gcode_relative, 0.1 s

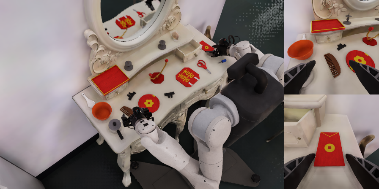R 432 -432 146, 81 6 -58, 7 -100 0, 75. L 352 294 250, 77 -24 -59, -28 -96 2, 82. Camera -124 614 1357, 41 -33 -85, -63 -77 0

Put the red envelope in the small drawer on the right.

T1 G91 G1 X-0.4 Y0.1 Z-0.1 A0.0 B0.0 C0.0 S33.0
